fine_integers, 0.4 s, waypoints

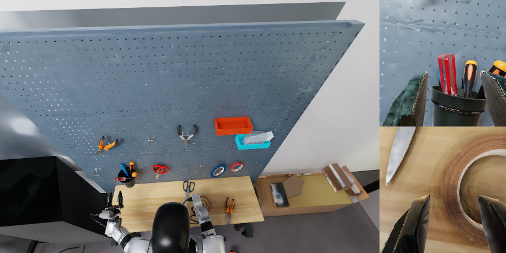R 241 -94 36, 43 10 -90, 23 -97 1, 44. L 248 333 289, 88 0 48, -3 -100 6, 45. Camera -47 -51 1145, 66 -1 -75, -2 -100 -1
24107,-9377,3574,-29954,-3589,-6912,4423,24784,33255,28881,15734,591,26539,4508

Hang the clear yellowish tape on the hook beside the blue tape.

24719,-9157,1825,-29868,-3581,-6887,4430,24787,33246,28879,15730,594,26538,4612
